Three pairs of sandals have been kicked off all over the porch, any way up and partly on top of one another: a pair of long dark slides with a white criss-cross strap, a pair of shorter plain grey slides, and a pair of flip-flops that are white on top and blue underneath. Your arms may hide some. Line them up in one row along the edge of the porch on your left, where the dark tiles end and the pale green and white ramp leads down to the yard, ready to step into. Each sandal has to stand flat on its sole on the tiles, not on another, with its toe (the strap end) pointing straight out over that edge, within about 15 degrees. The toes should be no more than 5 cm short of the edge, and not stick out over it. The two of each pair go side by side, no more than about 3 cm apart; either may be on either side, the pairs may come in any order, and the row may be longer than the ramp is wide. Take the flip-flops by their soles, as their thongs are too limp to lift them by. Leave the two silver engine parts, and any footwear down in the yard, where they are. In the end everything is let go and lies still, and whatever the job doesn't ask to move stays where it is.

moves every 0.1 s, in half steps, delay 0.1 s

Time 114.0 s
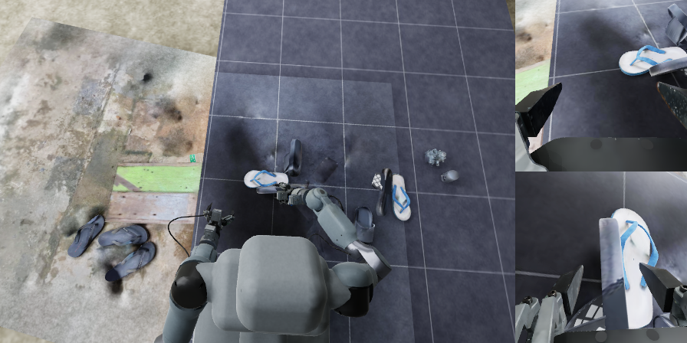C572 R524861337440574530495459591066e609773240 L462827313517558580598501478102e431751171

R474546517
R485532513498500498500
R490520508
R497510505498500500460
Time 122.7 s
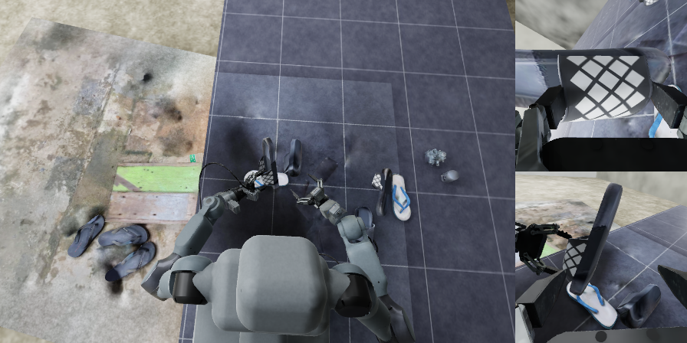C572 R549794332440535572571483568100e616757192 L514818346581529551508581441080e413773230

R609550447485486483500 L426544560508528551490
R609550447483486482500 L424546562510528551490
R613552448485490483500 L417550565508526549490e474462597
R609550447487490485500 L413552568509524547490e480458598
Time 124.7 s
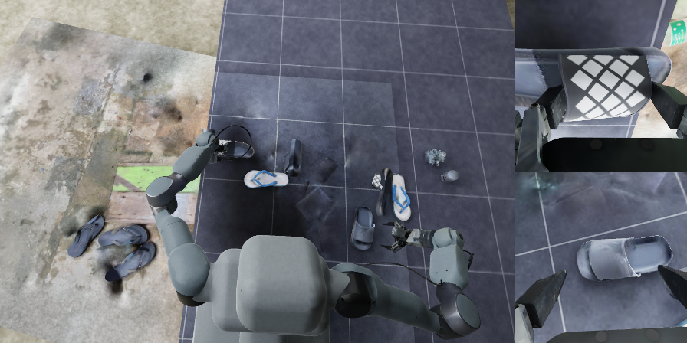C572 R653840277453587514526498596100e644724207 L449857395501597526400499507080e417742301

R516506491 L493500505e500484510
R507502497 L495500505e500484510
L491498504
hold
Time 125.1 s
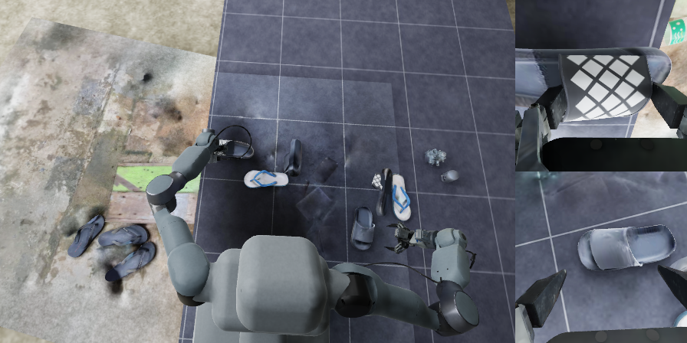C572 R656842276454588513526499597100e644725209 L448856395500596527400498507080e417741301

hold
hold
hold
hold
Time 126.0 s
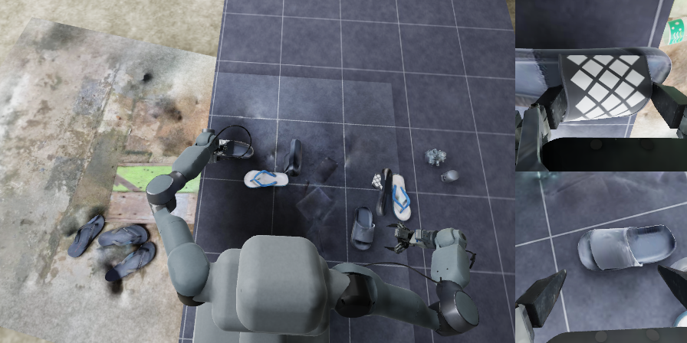C572 R656842276454588513525499597100e644726209 L448857395500596527400498507080e417740302

R482534507 L500506500
R476546507 L500512502e506486511
R467558512 L500526502502500498490e515490515
R465566513 L499534506
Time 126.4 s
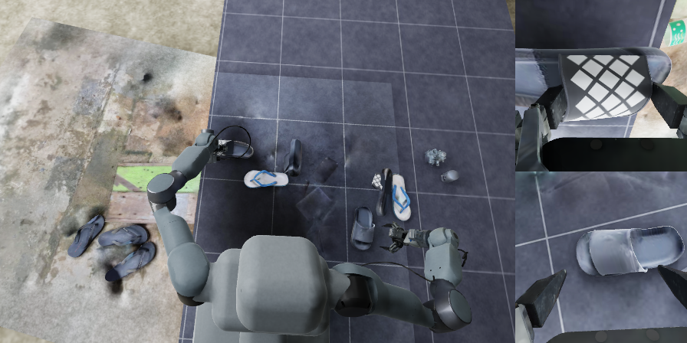C572 R653849276455588512525499597100e642731210 L448858396501596527400499506080e418740303

R462570515 L496548501
R465570513 L498556500
R469560512 L497554493
R471552510 L495546495
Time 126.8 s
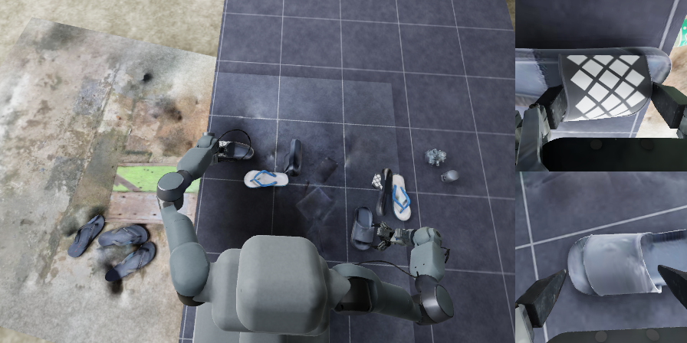C572 R645863278454588512525499597100e637742213 L448867397502596528400500507080e425742305

R482536509 L496530497
R487524505 L496520497
R497510504500500500460 L498512498500500500523
R497504504502500500460 L501506496500500500523e501494504
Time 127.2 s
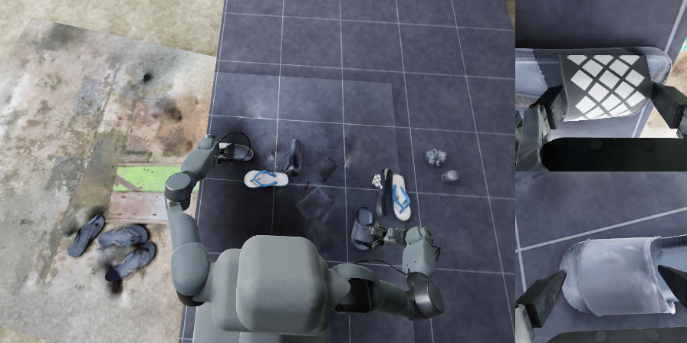C572 R642870280454588512525499597096e635747215 L447872397501596528400499506081e430745305

R500502502502500500460 L503506495500502500519e501494504
R498502500500500500460 L501502496500502502506
R500502500500502500460 L503502496
R500502500500502500460 L503502496
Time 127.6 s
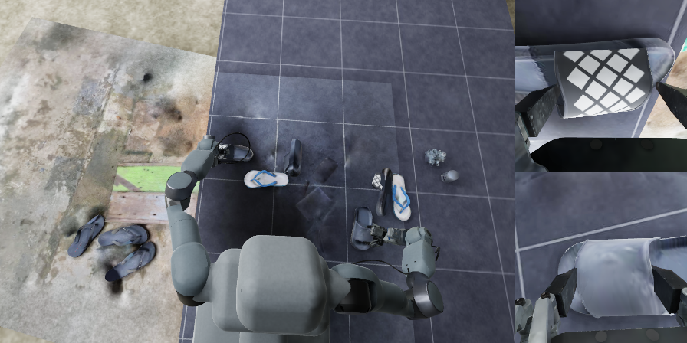C572 R642870280454588513525499597073e635748215 L447873397501596528400499506102e430745306

L503502496
L503502496
hold
hold
hold
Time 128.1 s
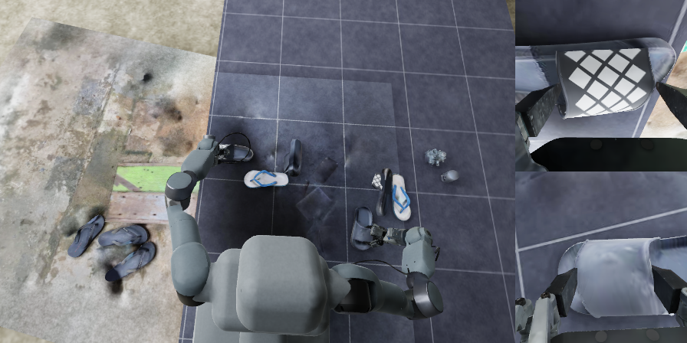C572 R642870280454588513525499597073e635748215 L447873397501596528400499506102e429744305

hold
L500492498
L501482496
R498490500 L499456494
R498482500 L504436493500498498500
R498462502 L518424490498488489500
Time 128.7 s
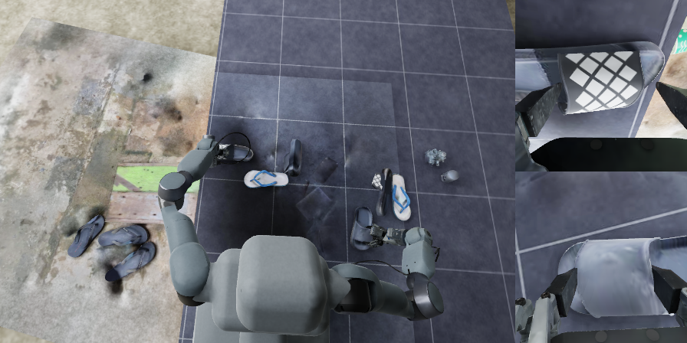C572 R641870280454588513526499597072e635747214 L446868394500596527400498505102e423741304

R496446509502496498490 L532422484497478485500
R474438519507492495490 L539428481494466480500e453466488
R450438526511490494490 L549434479491458474500e463472490
R417448536518486493490 L545438479491454474500
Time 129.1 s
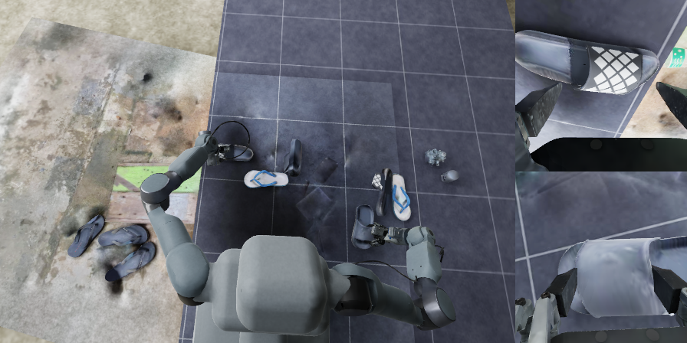C572 R639860281456589515525496597072e638739209 L452854390506597523402510483102e412736301

R399458545522484492490 L541442478489448473500
R384462548524482491490 L544448476487448473500
R383462551525482489490 L543450478490448471500
R377462552524482491490 L537454479490448471500
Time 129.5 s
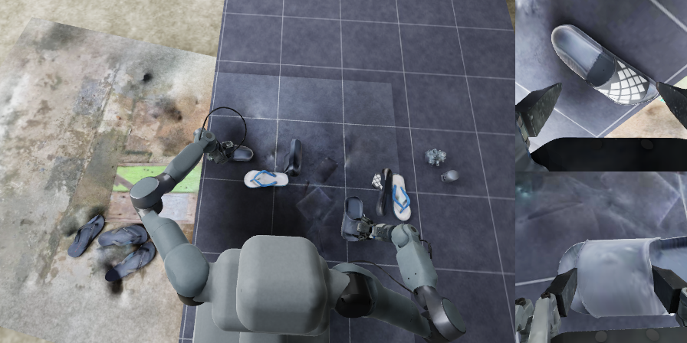C572 R624854289461589523516482597072e639733202 L459844385516597518416523451102e407734298

R377462552526482491490 L535460477487448473500
R377462552526484493490e493510494 L537462477487448473500
R376464548522486492490e493518503 L537460477489448473500
R379464551520486492490 L538460475489448473500
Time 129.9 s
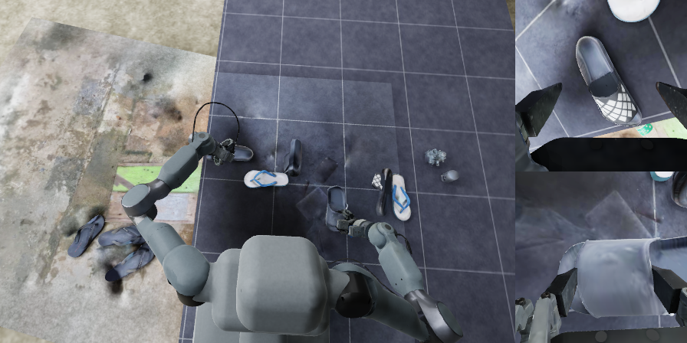C572 R599848300467587536503463593072e636735198 L468835379530594519453531417102e401736291

R377460554521486496490 L544458472489448473500
R378460555522486494490 L547454469487448473500
R381462553522486492490 L552450466488450471500e481530451
R379460553522484492490 L552448466489448473500e486536448
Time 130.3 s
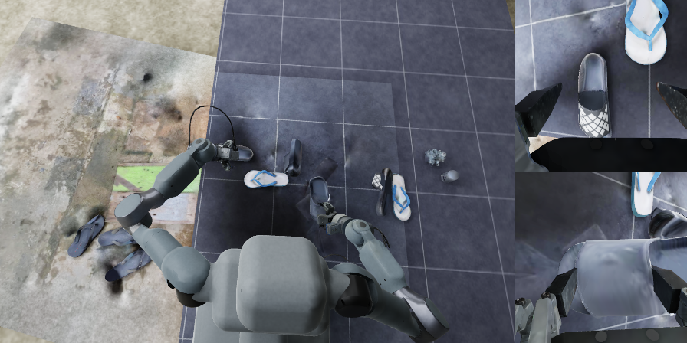C572 R576843310469584545492450586072e632744201 L477826373540589524496527404102e396739283

R381462551524484491490 L555450462489448473500
R381462551526484491490 L554450464490450471500
R380462549524484493490 L548454465488448471500
R384462550524484491490 L543460470487448473500
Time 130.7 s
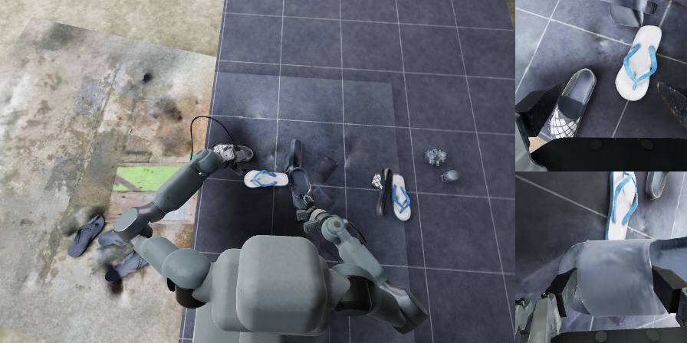C572 R554837320471578556479438575072e624757206 L488817366547582533538515409102e394745274

R386462550524484491490 L531466470486444477500e471442510
R400470541520486494490 L532470464485442474500e488490489
R417476536518490493490 L536472463485442472500
R448486524511494494490 L540472465487448473500
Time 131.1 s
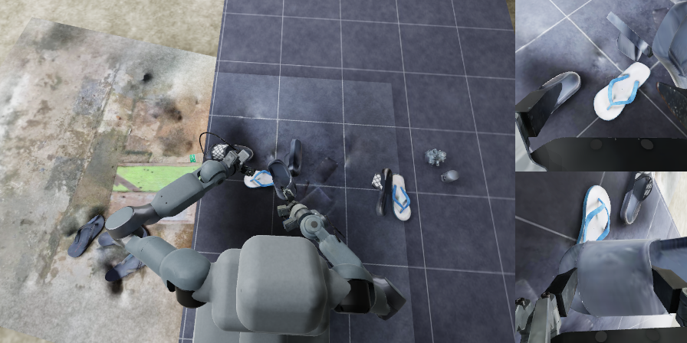C572 R533831330470570565467428562072e615768214 L495810361546577545573496432102e390740273

R462488515507496497490 L543468472488450471500
R488494510 L543470472488450471500e520534492
R495494505 L543474472487448473500e527536499
R501496504 L546476467487450475500
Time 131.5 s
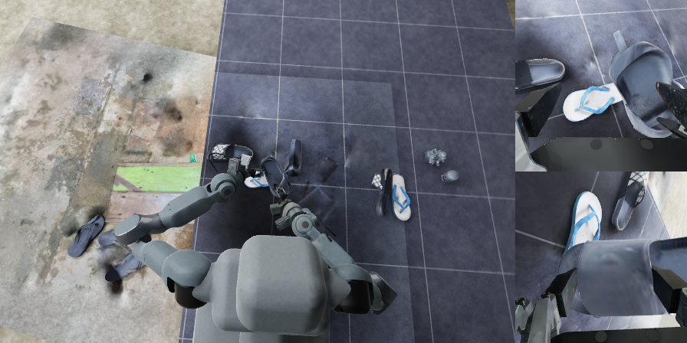C572 R526829332470568567465427558072e611772217 L503805356541572555591473467102e395750268

R501496504 L550476465488452471500
R501496504 L538478473489456475500
R501496504 L534482474490462480500
R502496502 L524484484495474485500e546544485
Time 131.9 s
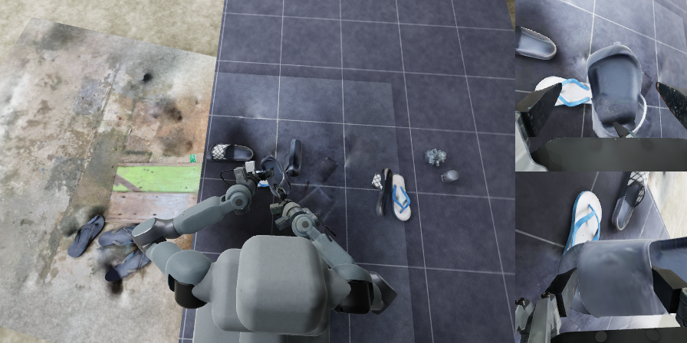C572 R526829332470567567465426558072e611772217 L511801350533571562589455503102e405761267

L516490491496484491500e531530488
L502496498499490496500
L502496502
hold
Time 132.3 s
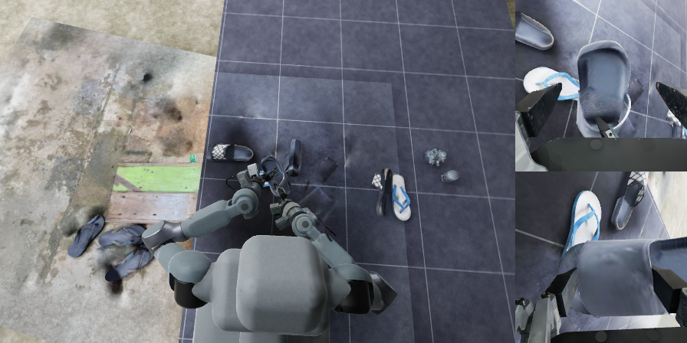C572 R526829332470567568465426558072e611772217 L514799348531570564586450513102e411767265

hold
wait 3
L499506506
L502512511502500500500
L506526520504500501500
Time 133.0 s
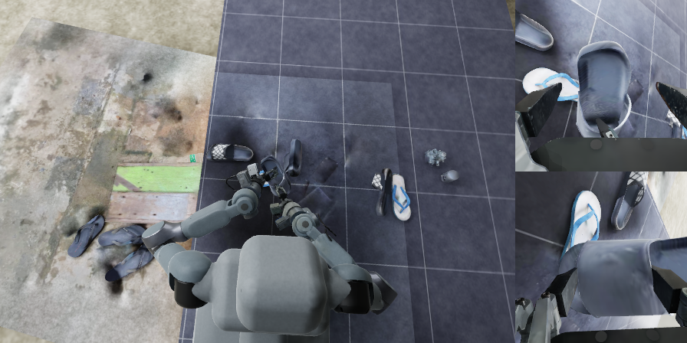C572 R526829332470567568465426558072e611771217 L514799349531569565586450513102e411767265

L514536523
L518548530502502500500
L520550541
L515548538
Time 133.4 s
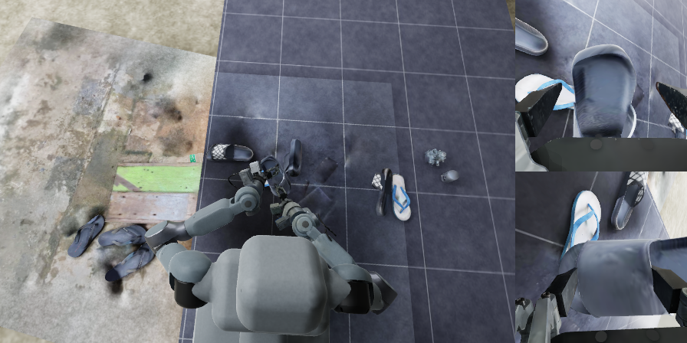C572 R526829332470567568465426558072e611771217 L516805354532567567585449511102e413768265

L514538533
L510526522
L507518514e515508499
L505508505500500500460e509508496
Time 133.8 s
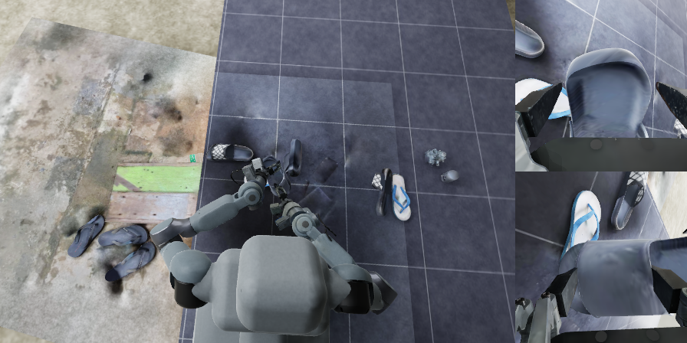C572 R526829332470567568465426558072e611771217 L519812360532567567585449511102e417770268

L502504500500500498460
L500502500500500500460
L498502502500498500460
L498502502500498500460
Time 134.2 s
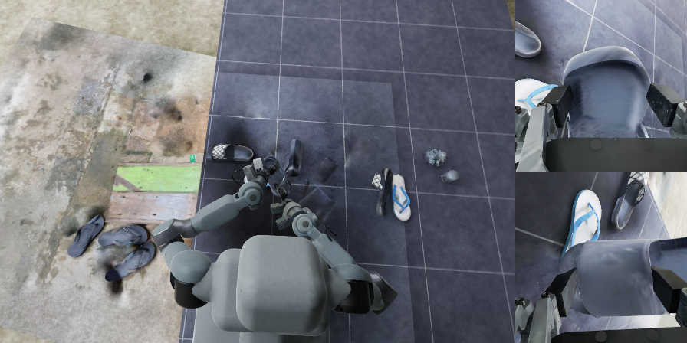C572 R527829332470568568464427558072e611771217 L520813361532567567585449510073e418771267

L498502502500500502460
L498502502500500502460
hold
hold
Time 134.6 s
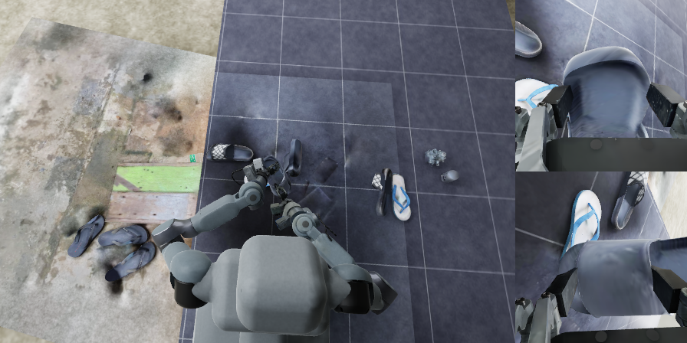C572 R527829332470567568464427558072e611771217 L520813361532567567585449510073e418771267

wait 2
R498500500500500500530
R498500500500500500530
R500500500500500500526
R504506499498500500509 L504494499
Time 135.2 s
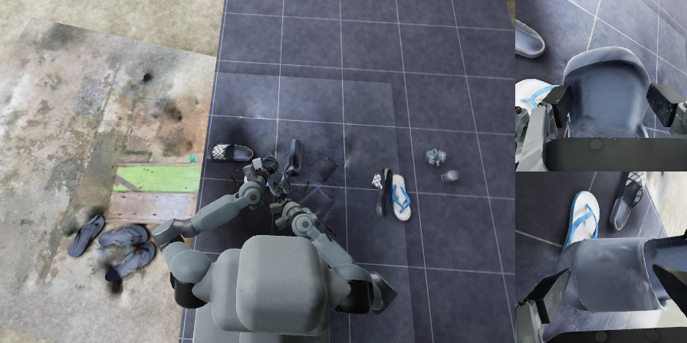C572 R526828333470567568465426557096e611772217 L519814361531568567586450511073e418771267

R504506499 L504494499
R504504499 L504496499
R504504499
R502504498
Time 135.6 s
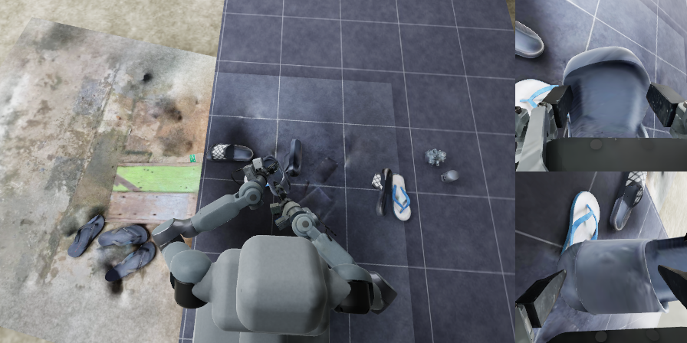C572 R526828333470567568465426557101e611772217 L519814361531568567586450511073e418771267

hold
hold
R504494493
R507486485
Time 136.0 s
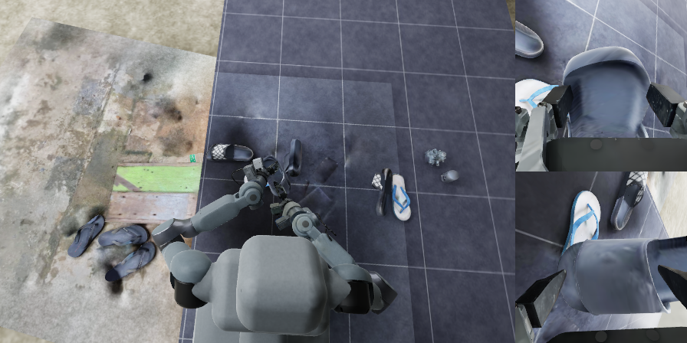C572 R526829332470567567465426558101e611772217 L519814361532567567586449511073e418771267

R512468470
R519454457
R536452456500506512500 L495504493500504502490
R549454459499510522500 L491510486497510505490
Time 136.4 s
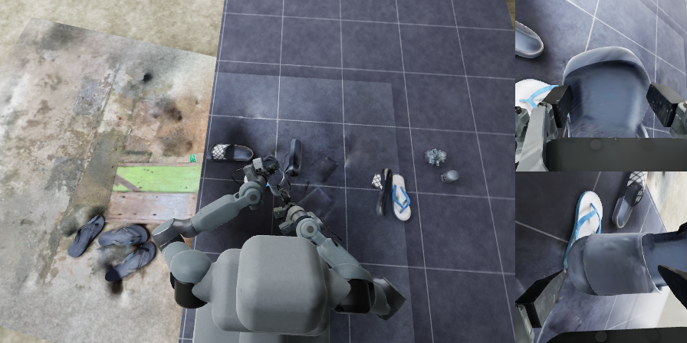C572 R530823326469567567466426558101e617766212 L519814361532568567586450510073e417770267

R575470473497518532500 L477524471495520513490
R585484485498524540500 L471530461494528517490
R599498496497530542500 L460542449489538524490
R602510499495534544500 L457544442488544528490
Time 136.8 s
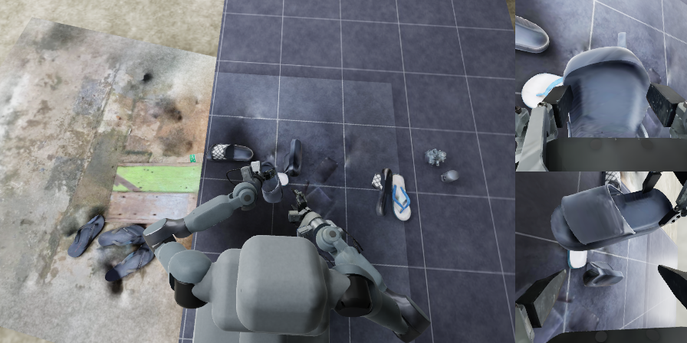C572 R544816321461559571496422562101e625752198 L515819353536574557591459496073e410765267

R604512501495538542500 L452544445490544529490
R596512499498540540500 L457546442488546528490
R588512498498544538500 L455548440488546530490
R586512497496546538500 L451550441490546531490
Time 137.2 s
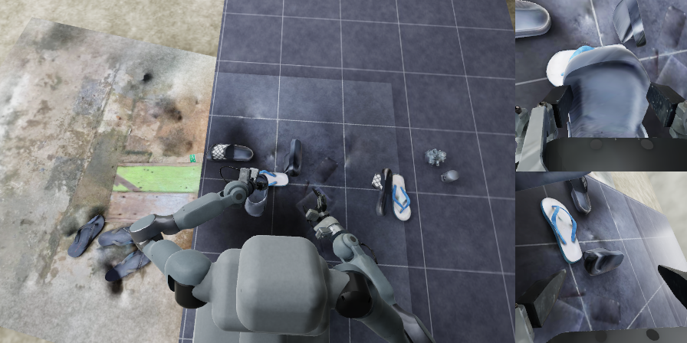C572 R562817322465547581538429559101e622745185 L506829340535586537591477466073e401756271

R588510498497546536500 L446556436490546529490e472436545
R596508499497548532500 L439560428488544530490e474402578
R600508498496548530500 L431562429489546532490
R604508499496550530500 L435562427489548532490
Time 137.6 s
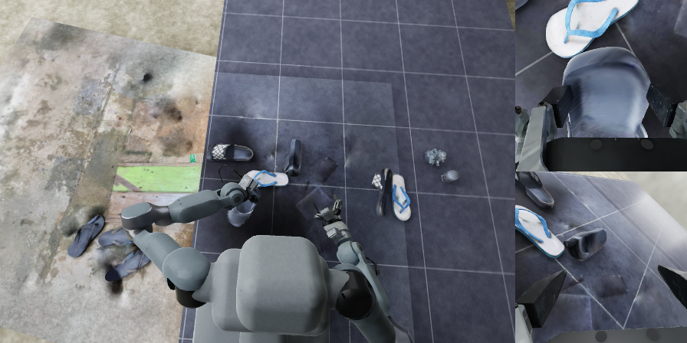C572 R581818322482542589573445541101e611747175 L496840325526595519578491438073e398742282

R610508500494552527500 L436558432489548532490e539404606
R609508498492552527500 L443552439489548532490e565412609
R600504500492552527500 L441548449489548532490
R593500503493552525500 L443548449489548532490
